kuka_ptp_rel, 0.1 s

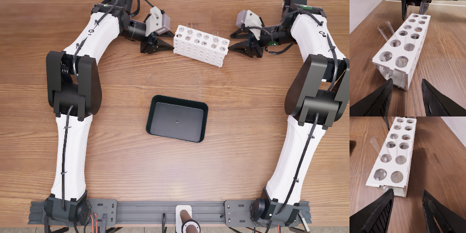R joints -10 144 118 -59 -55 -85, 511 -191 82, 18 80 -57, 98 -21 2, 44. L joints -9 152 127 -46 60 68, 518 9 72, 1 -88 -47, -100 -1 1, 44. Camera 60 -4 785, 28 -1 -96, 1 -100 1

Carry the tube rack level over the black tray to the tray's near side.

R: PTP_REL {A1 0.47, A2 0.17, A3 0.19, A4 0.04, A5 0.25, A6 0.35}
R: GRIP(43.3)
L: PTP_REL {A1 -0.34, A2 0.12, A3 -0.41, A4 0.69, A5 -0.10, A6 -0.57}
L: GRIP(43.1)
